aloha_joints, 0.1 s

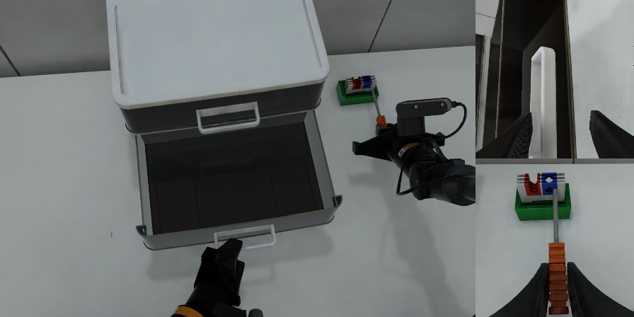R joints -2 107 -38 1 -21 -2, 411 -303 73, 72 1 -69, 1 -100 -1, 14. L joints -85 97 -23 -64 -53 97, 178 9 146, 77 -48 -42, -49 -2 -87, 46. Camera 5 23 950, 39 -4 -92, -9 -100 0
[-1.481, 1.685, -0.407, -1.125, -0.917, 1.694, 0.47, -0.040, 1.861, -0.671, 0.015, -0.366, -0.028, 0.14]

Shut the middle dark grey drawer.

[-1.477, 1.689, -0.413, -1.107, -0.905, 1.678, 0.41, -0.028, 1.866, -0.675, 0.025, -0.357, -0.033, 0.00]
